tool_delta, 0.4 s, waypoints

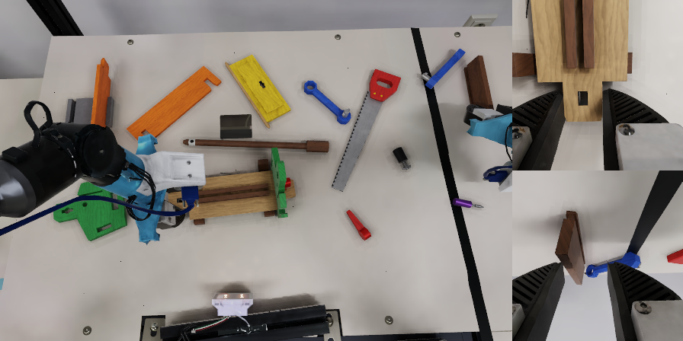R 415 561 316, 2 71 71, -100 0 2, 40. L -136 601 161, 25 97 2, 12 -1 -99, 32. Camera 619, 0 94 34, 100 0 0

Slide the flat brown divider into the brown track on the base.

R500490503501500501501 L500500500500499502468
